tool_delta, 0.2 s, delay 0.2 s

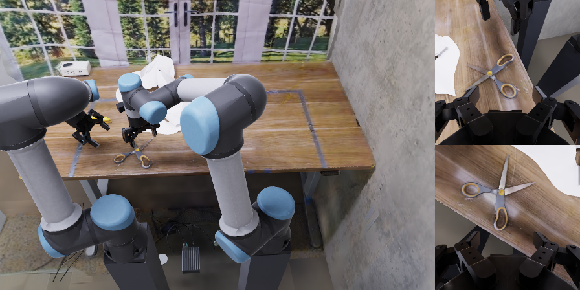R -291 1007 894, 0 100 0, 80 0 59, 85. L -459 1015 918, 68 71 -16, -24 0 -97, 85. Camera 1143, 0 76 65, 100 0 0

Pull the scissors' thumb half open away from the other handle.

done
